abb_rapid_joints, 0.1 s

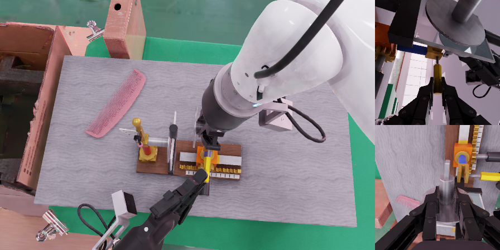R joints -44 85 77 57 -66 -80 -132, 467 -8 331, 13 17 -98, -99 0 -13, 20. L joints 155 -63 -108 -61 -38 69 -1, 380 -14 293, 76 -61 22, 1 34 94, 12. Camera 232 3 990, 34 3 -94, 8 -100 0
T_ROB_R: MoveAbsJ [-43.7,84.6,76.8,56.9,-65.8,-79.9,-131.6], vmax, fine, tool0;
T_ROB_R: g_MoveTo 19.6;
T_ROB_L: MoveAbsJ [154.7,-63.0,-107.5,-60.7,-38.0,69.0,-0.9], vmax, fine, tool0;
T_ROB_L: g_MoveTo 11.6;

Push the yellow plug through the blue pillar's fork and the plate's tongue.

T_ROB_R: MoveAbsJ [-43.2,84.5,76.8,59.3,-66.0,-79.2,-129.2], vmax, fine, tool0;
T_ROB_R: g_MoveTo 0.0;
T_ROB_L: MoveAbsJ [154.6,-63.0,-107.5,-60.6,-38.0,69.0,-1.0], vmax, fine, tool0;
T_ROB_L: g_MoveTo 0.0;
